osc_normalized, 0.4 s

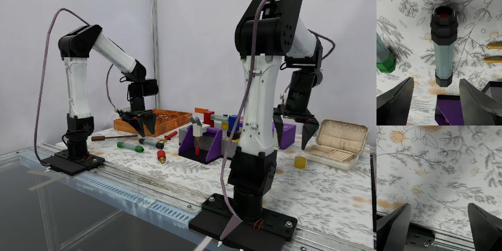R 257 -334 114, 7 13 -99, 37 -92 -9, 61. L 251 216 57, -3 -11 -99, 100 -8 -2, 49. Camera -482 -471 350, 81 53 -26, 55 -84 -1

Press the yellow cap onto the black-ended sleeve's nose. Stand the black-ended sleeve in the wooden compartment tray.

[0.261, -0.031, -0.101, -0.059, 0.054, -0.123, -0.33, -0.001, 0.000, 0.003, 0.007, -0.008, -0.001, -0.02]
